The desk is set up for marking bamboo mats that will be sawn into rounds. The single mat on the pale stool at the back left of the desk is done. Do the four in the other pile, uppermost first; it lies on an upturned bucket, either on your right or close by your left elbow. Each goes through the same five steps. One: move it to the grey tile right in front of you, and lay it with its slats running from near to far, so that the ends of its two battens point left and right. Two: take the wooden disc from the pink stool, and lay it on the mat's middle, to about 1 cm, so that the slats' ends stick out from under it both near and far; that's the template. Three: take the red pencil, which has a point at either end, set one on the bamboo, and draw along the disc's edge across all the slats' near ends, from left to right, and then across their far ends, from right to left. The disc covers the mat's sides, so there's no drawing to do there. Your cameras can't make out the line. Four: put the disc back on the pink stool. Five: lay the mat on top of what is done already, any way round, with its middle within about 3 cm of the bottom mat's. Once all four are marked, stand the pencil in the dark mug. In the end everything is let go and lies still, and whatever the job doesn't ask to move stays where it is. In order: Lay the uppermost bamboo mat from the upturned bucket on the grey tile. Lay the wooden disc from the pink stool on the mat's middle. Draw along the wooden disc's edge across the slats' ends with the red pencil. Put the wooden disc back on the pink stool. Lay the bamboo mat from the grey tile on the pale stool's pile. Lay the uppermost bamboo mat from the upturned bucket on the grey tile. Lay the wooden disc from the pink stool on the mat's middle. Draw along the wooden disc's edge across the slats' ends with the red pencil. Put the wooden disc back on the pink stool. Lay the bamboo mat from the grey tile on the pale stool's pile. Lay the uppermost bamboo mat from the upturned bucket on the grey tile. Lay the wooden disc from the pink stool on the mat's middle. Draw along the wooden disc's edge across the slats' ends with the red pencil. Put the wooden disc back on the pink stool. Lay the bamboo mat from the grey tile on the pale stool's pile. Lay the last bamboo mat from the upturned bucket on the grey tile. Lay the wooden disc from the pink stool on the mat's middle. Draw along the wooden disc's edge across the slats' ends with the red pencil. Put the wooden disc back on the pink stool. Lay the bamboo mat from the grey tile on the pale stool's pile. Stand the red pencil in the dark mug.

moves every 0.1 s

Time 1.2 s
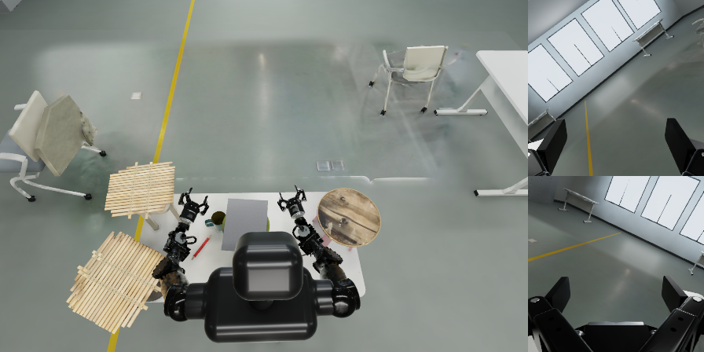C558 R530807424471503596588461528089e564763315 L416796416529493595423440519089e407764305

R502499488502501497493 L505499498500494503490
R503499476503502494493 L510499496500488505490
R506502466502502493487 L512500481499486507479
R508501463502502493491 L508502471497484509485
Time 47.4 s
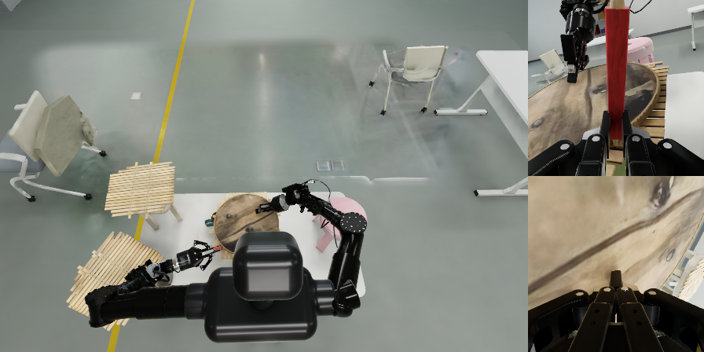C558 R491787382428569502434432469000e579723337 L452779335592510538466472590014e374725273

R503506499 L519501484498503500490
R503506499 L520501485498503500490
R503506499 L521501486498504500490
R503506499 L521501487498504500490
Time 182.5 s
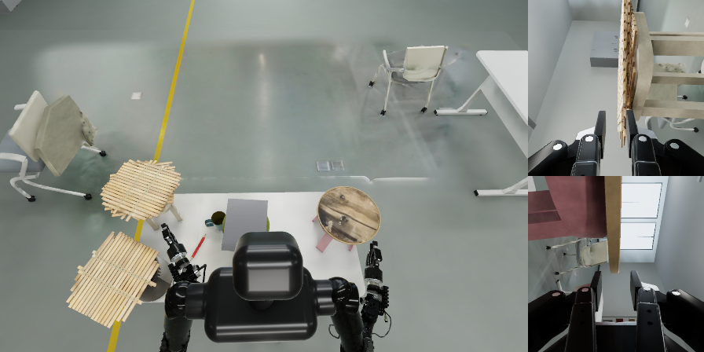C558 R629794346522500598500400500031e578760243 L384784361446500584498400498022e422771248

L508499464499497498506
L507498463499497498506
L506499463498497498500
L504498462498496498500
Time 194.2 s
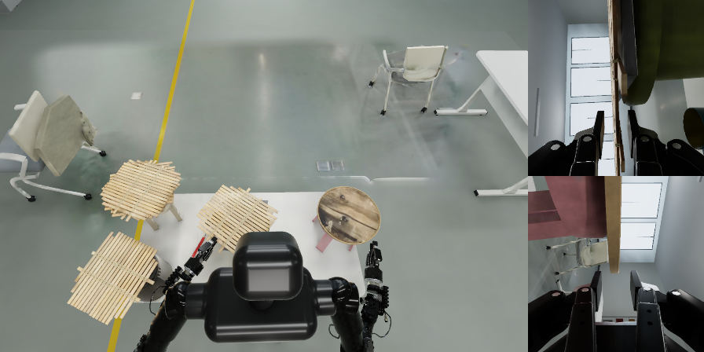C558 R629794346522500598500400500031e578760243 L445789349551504586505400502025e406758240

L497498501501479497500
L498498500501480497500
L498498500502479498500
L498498500502479498500
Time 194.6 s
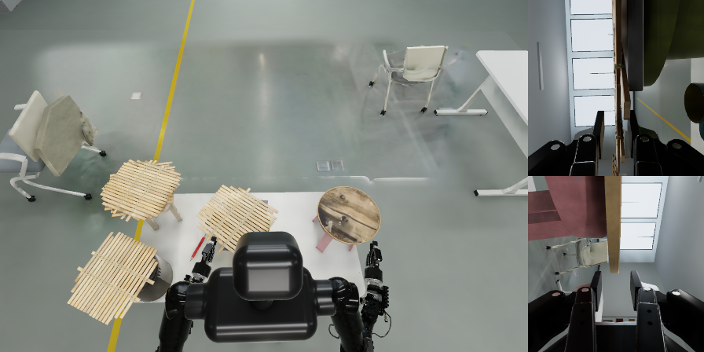C558 R629794346522500598500400500031e578760243 L443789350525501597502400501025e421760233

L497498501501481498500e523503495
L497498501501483498500e513503499
L498498500501491499476
L500498500501498500476
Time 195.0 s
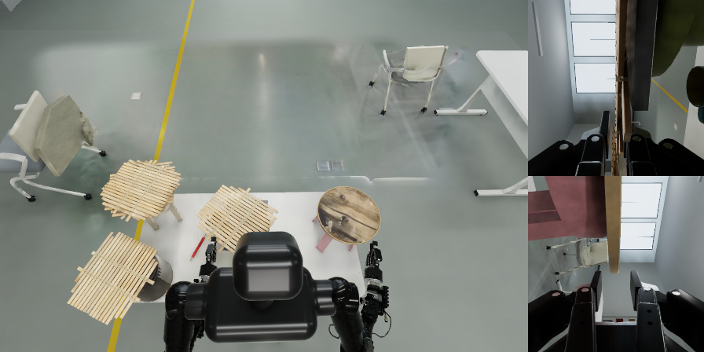C558 R629794346522500598500400500031e578760243 L443789350507500600500400500011e427761232

L499499500501500501486
L499498500501500500494
L499498501500499500494
L499498501500499500494
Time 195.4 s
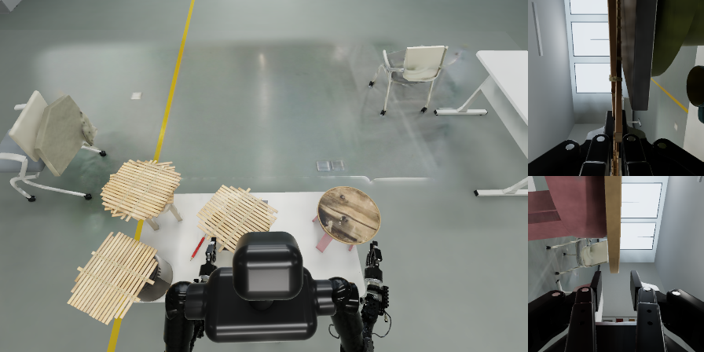C558 R629794346522500598500400500031e578760243 L443789350507500600500400500007e427761232

L497489503501504500494
L496479505501508500494
L495479509500514501494
L496485511500519501494e449492517
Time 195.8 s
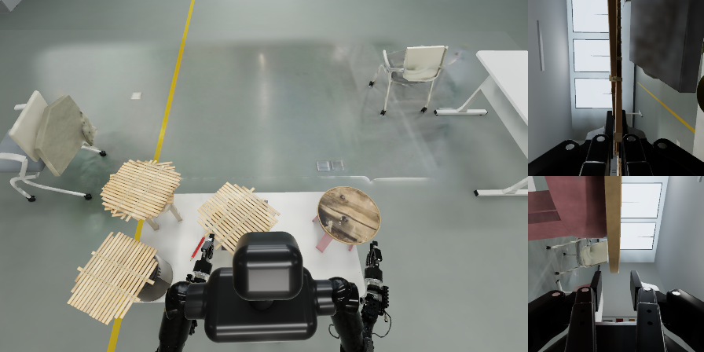C558 R629794346522500598500400500031e578760243 L441783353521500598499400500007e418759234

L496490514501520501494e447494526
L497493516501521502494
L497496517501521502494
L498497518501520502494
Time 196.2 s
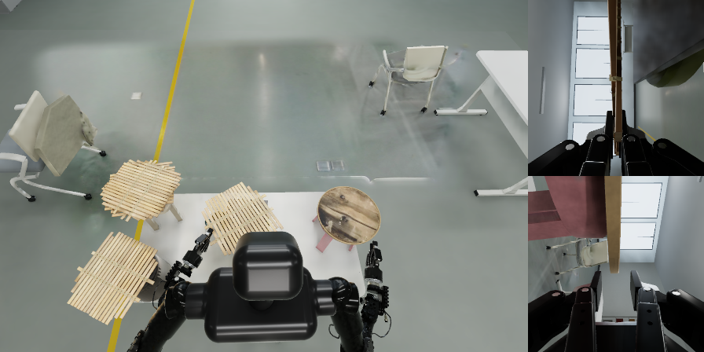C558 R629794346522500598500400500031e578760243 L440781357545500589499400501007e401757244

L500497520501520501494
L501496521502520501494
L503496522502519501494
L504496522502519501494
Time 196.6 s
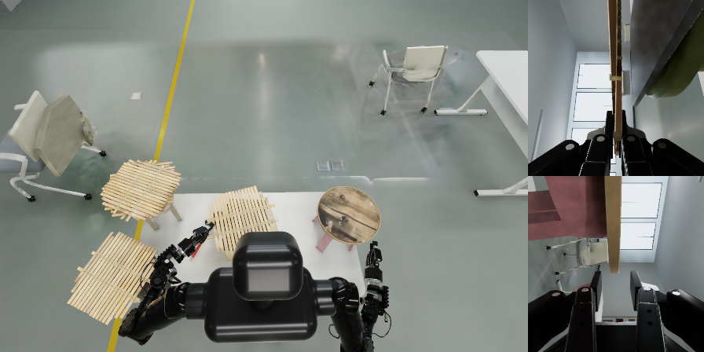C558 R629794346522500598500400500031e578760243 L442782364569500573500400501007e391758260

L506496522501519501494
L506498523500519502494
L504508517499511505494
L501518512497504508494
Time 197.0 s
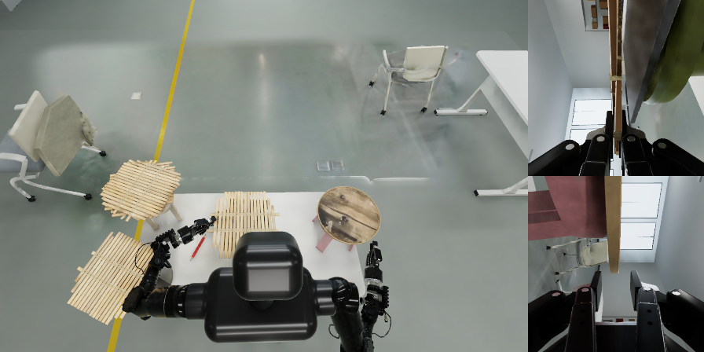C558 R629794346522500598500400500031e578760243 L444785371584506554505400503008e389758279

L502521503496501507494
L501517501497500506494
L501512499498500504522e496495503
L501507499498501502521e496495503
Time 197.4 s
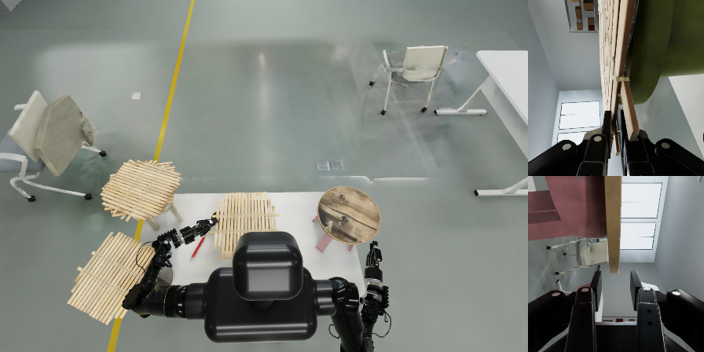C558 R629794346522500598500400500031e578760243 L445790371584513553511401507011e389757280

L499500501500500501517
hold
hold
hold
